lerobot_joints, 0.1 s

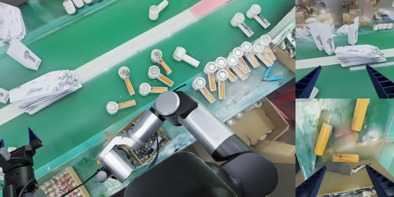R joints -81 -10 87 -96 -62 84 -76, 230 64 56, 7 1 -100, 100 6 7, 91. L joints 3 34 16 -115 40 35 96, 495 379 240, 96 -6 -28, -8 -99 -6, 103. Camera 173 -26 1023, 23 -14 -96, -52 -86 0
{"right_j1.pos": -81.0, "right_j2.pos": -9.9, "right_j3.pos": 86.6, "right_j4.pos": -95.9, "right_j5.pos": -62.5, "right_j6.pos": 83.6, "right_j7.pos": -76.1, "right_grip.pos": 88, "left_j1.pos": 3.3, "left_j2.pos": 34.1, "left_j3.pos": 15.9, "left_j4.pos": -115.3, "left_j5.pos": 40.3, "left_j6.pos": 35.0, "left_j7.pos": 95.9, "left_grip.pos": 100}

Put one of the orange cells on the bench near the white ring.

{"right_j1.pos": -78.8, "right_j2.pos": -8.2, "right_j3.pos": 89.3, "right_j4.pos": -91.4, "right_j5.pos": -60.5, "right_j6.pos": 80.8, "right_j7.pos": -77.6, "right_grip.pos": 88, "left_j1.pos": 3.3, "left_j2.pos": 34.1, "left_j3.pos": 15.9, "left_j4.pos": -115.3, "left_j5.pos": 40.3, "left_j6.pos": 35.0, "left_j7.pos": 95.9, "left_grip.pos": 100}
